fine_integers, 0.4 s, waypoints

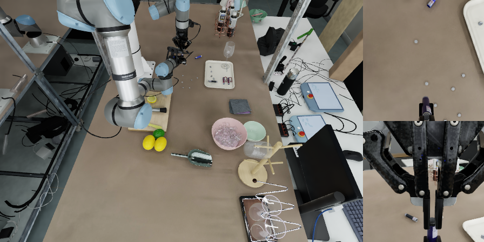R 350 -15 174, 34 88 -34, 93 -36 0, 12. L 350 -14 221, 0 0 -100, 93 -36 -1, 9. Camera 417 -1132 1011, -3 57 -82, 100 6 0
34976,-1526,17420,-17712,-12173,-12374,1195,34990,-1351,22125,-25896,-17682,10,903

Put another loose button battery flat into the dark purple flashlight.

34970,-1524,17406,-17719,-12170,-12364,0,35217,-316,24756,-25892,-17688,4,2232
